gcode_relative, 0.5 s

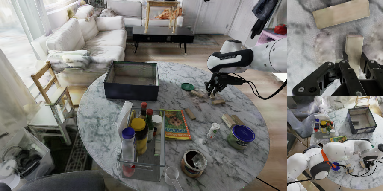R 675 -383 14, 1 -3 -100, 63 78 -1, 25. Camera 369 454 597, 59 -51 -63, -63 -78 5

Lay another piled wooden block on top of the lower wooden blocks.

G91 G1 X-2.7 Y1.8 Z53.7 A-0.1 B0.1 C0.0 S0.0
